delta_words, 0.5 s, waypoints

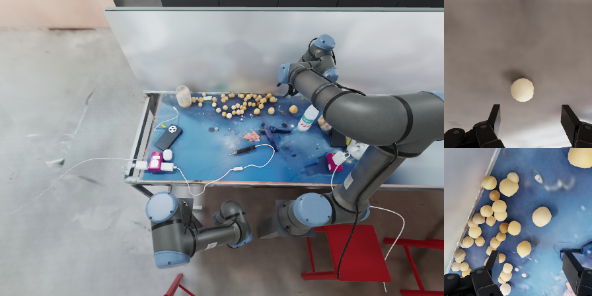R 313 767 759, -29 95 11, 46 24 -85, 67. L -12 1698 245, -37 76 54, -83 1 -57, 65. Camera 952, -1 88 47, 100 1 0

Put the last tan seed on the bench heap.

R right 0 tipaway 0 close 1 L left 11 down 43 away 27 tipnear 6 ccw 13 tipright 5 open 1
